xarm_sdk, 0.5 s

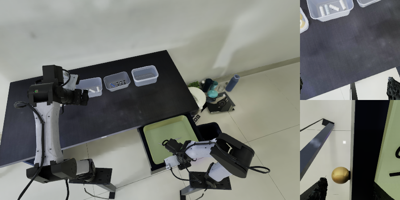R 100 -172 -60, 2 -4 -100, 93 37 0, 45. L 278 352 316, 51 0 -86, -2 -100 -1, 94. Camera -138 17 960, 55 0 -84, 3 -100 2
right.set_servo_cartesian([100.3, -171.7, -60.4, 179.8, 2.2, 111.4])
right.set_gripper_position(409)
left.set_servo_cartesian([278.3, 351.8, 315.7, -179.0, -30.5, -1.5])
left.set_gripper_position(850)

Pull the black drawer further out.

right.set_servo_cartesian([104.8, -164.7, -57.3, 180.3, 0.6, 111.3])
right.set_gripper_position(416)
